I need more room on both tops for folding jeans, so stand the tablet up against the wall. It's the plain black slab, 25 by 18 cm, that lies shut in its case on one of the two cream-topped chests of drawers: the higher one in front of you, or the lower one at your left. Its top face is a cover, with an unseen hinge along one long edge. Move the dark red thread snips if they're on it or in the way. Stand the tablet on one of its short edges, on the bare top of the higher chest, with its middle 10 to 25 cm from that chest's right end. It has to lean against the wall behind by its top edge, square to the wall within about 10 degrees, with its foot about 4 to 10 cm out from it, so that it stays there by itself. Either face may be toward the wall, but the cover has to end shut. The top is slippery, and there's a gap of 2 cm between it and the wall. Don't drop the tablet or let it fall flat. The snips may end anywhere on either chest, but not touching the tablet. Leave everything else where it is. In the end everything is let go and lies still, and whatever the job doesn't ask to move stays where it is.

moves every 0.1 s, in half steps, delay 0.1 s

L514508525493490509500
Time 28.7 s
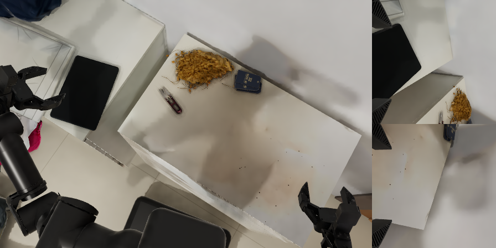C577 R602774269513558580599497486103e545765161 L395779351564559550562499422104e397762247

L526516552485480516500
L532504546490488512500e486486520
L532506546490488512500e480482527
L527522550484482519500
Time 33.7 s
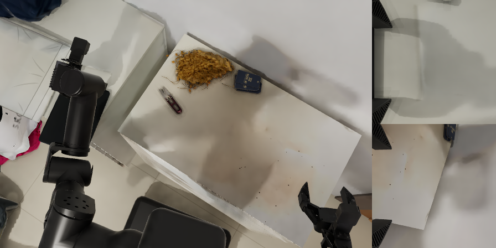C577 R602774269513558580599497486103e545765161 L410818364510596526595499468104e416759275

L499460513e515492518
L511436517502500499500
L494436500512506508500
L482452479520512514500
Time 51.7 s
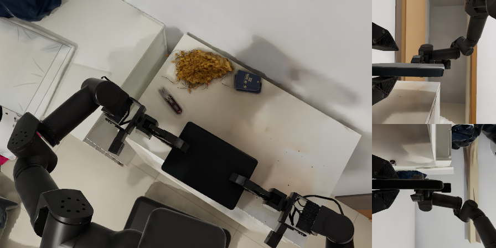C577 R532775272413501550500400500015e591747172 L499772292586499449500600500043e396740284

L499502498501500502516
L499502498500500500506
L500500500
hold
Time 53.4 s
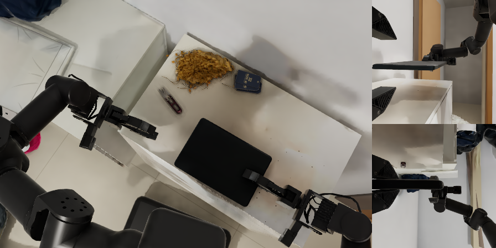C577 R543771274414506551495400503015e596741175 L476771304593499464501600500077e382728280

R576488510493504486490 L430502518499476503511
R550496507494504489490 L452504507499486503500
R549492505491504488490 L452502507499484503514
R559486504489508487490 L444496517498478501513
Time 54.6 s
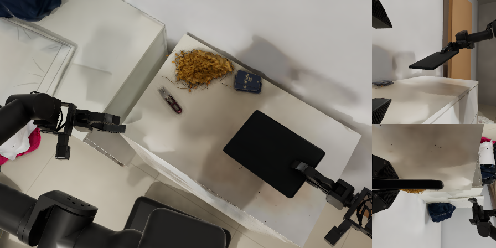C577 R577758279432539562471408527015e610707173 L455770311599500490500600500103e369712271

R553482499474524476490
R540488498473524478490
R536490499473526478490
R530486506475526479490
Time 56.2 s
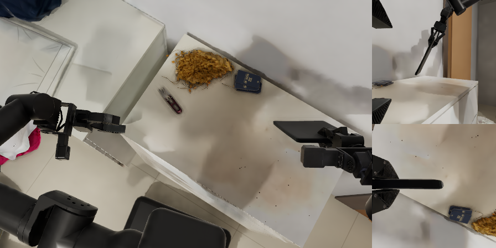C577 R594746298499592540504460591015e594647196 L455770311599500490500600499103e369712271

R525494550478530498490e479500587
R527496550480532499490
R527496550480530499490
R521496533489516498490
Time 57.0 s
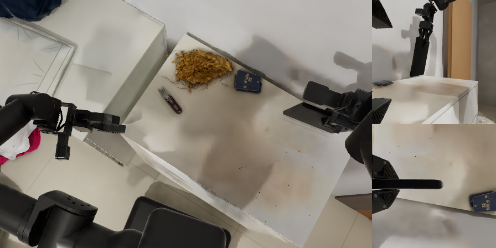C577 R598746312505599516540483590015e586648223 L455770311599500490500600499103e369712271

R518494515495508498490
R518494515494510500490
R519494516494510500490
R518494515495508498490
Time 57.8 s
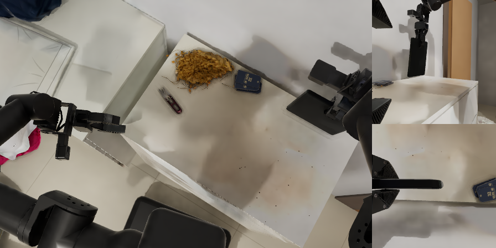C577 R601746317504600508552491585015e582652233 L455770311599500490500600499103e369712271

R514492503
R513492501
R511492502
R511492502
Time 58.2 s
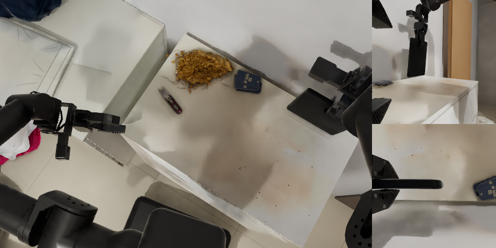C577 R601747318504600508553492584015e582653234 L455770311599500490500600499103e369712271

R511490502
R509494501
R504496500
R504498500
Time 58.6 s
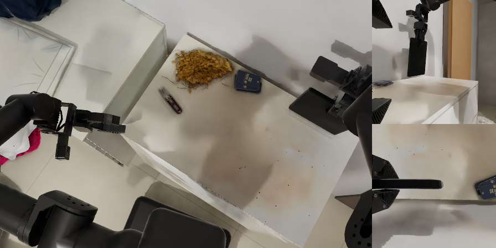C577 R602746318505600507553491584015e581653235 L455770311599500490500600499103e369712271

hold
hold
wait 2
R500506500
R500510500
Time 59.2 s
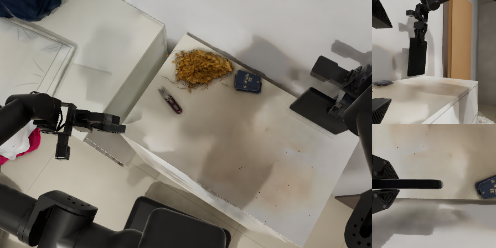C577 R603746318505600507553491584015e581653235 L455770311599500490500600499103e369712271

R499514503
R498510501
R498508501
R499508503
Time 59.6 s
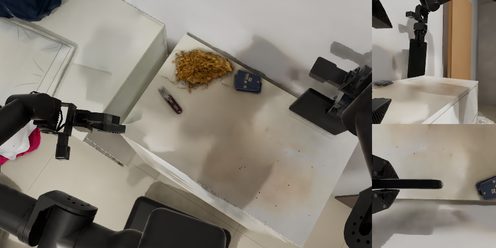C577 R603748318505600507553491584015e582654235 L455770311599500490500600499103e369712271

R498512501
R498512501
R498512501
R497514499
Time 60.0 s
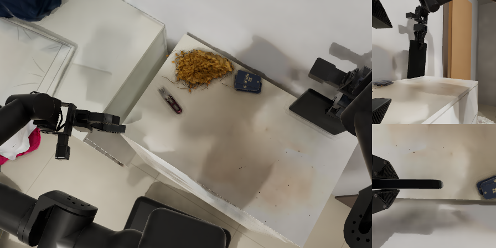C577 R603749318506600507553491584015e582654236 L455770311599500490500600499103e369712271

R496514500
R496512500
R497512499
R497516499e511512500
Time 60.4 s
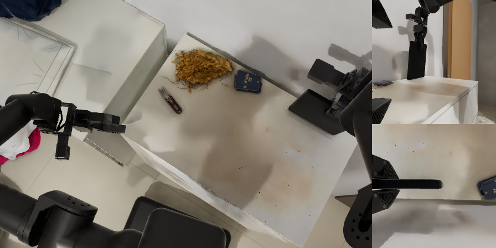C577 R603751319506600507553491584015e582655236 L455770311599500490500600499103e369712271

R500500500
R500500500500500500490
hold
hold
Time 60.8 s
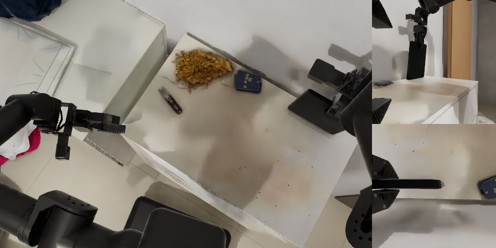C577 R603751319506600508553490584015e583656236 L455770311599500490500600499103e369712271

hold
hold
R501500502500500500514
R501500504500500500511
R507496512504500499513
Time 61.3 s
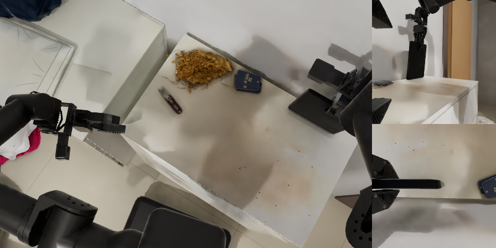C577 R604751320507599508553490584019e583656236 L455770311599500490500600499103e369712271

R509496514505500496506
R510492515507500495505
R507490512509500495500
R509488512511500494500
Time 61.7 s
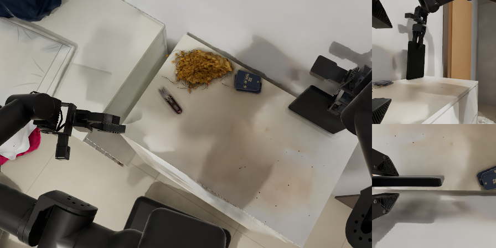C577 R606748323510599513552484584029e583655236 L455770311599500490500600499103e369712271

R508490510511500494500
R511492511511500494500
R509494512511500494500
R508494510510500492500
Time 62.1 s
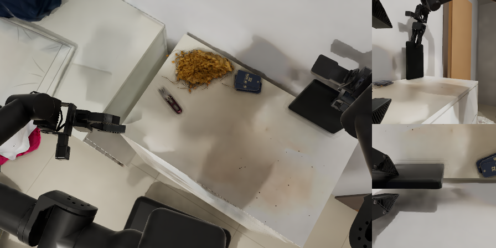C577 R608745327515596522551473582030e583653233 L455770311599500490500600499103e369712271

R507494508510500492500
R507500508509500495505
R507510508509500495505
R507514506507500495505
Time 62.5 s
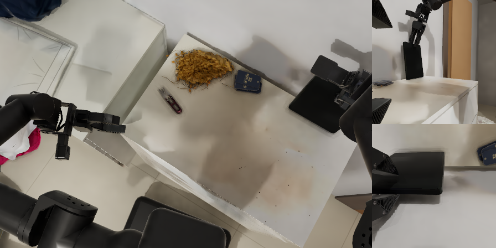C577 R610742330521593531549463579032e584652232 L455770311599500490500600499103e369712271

R503516501506500498500
R499506498
R497498493
R498492494
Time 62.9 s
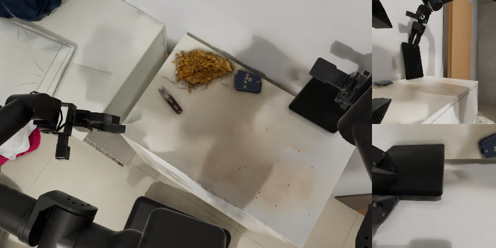C577 R611742332523591535548458577035e584652231 L455770311599500490500600499103e369712271

R498490494
R497478493
R496466491
R486460475498502501507
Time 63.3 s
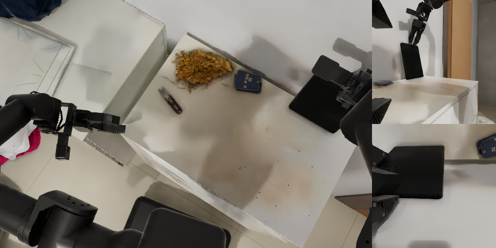C577 R611738331522591535548459577035e584650229 L455770311599500490500600499103e369712271

R476460458498502501507e505474457
R467458446498500501520e508472446
R463456446499498503517
R469448456498498501535
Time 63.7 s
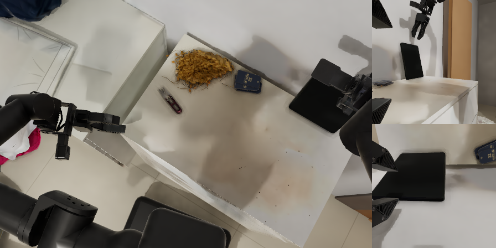C577 R607730325523591534549459577044e584645222 L455770311599500490500600499103e369712271

R478442465498500501527
R483440472500502500540
R484440474500500500530
R490466485498500501521
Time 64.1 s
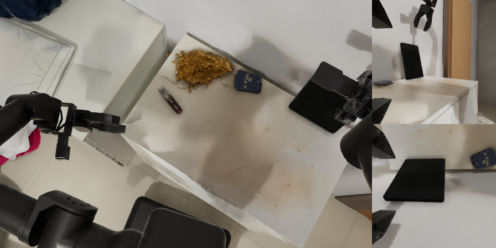C577 R602716317523591534548459577088e582639214 L455770311599500490500600499103e369712271

R498492494498500501509
R499510496e509506501
R499510496e509508501
R496512495
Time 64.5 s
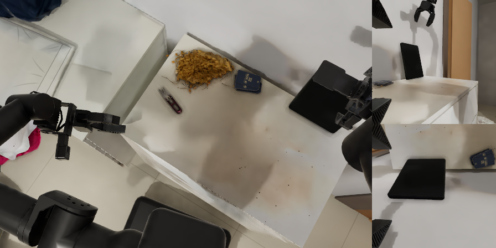C577 R602712317524591535548458577103e581638212 L455770311599500490500600499103e369712271

R498512494
R499510496
R499506498
hold
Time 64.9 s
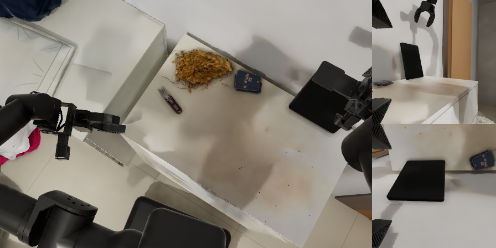C577 R601713316523591534548459577103e581638212 L455770311599500490500600499103e369712271

hold
hold
hold
hold
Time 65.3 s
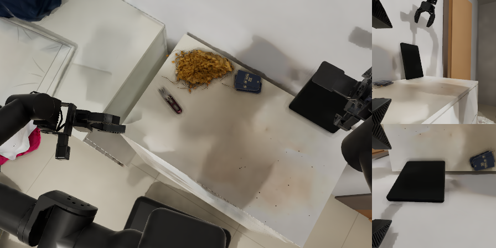C577 R601713316523591534549460578103e582638212 L455770311599500490500600499103e369712271

hold
hold
hold
hold
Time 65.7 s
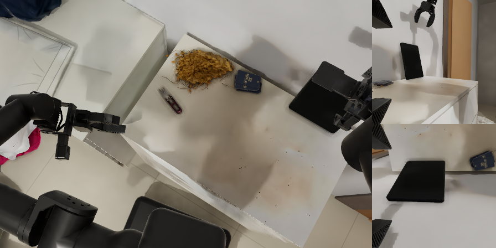C577 R601713316523591534549459578103e582638212 L455770311599500490500600499103e369712271

hold
hold
hold
hold
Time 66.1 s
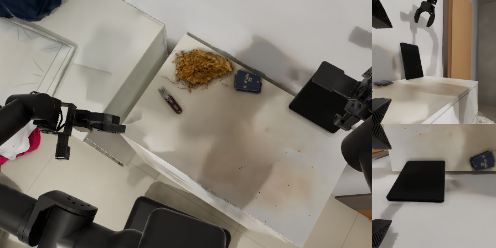C577 R601713316523591534549459577103e582638212 L455770311599500490500600499103e369712271

done
